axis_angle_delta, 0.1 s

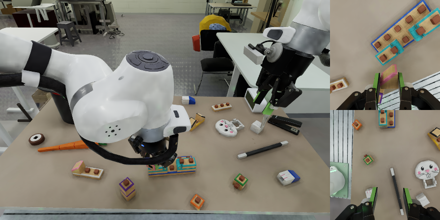R 356 -282 247, -4 20 -98, 100 7 -2, 46. L 264 36 104, 15 2 -99, -47 -88 -9, 32. Camera -64 7 562, 78 -1 -62, -1 -100 1

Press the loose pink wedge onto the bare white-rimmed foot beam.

right position: 2.9 0.9 1.3; rotation: 0.28 0.95 0.14 3.5; gripper: 4.6
left position: 2.4 0.1 2.3; rotation: 0.17 -0.95 0.25 6.1; gripper: 0.0
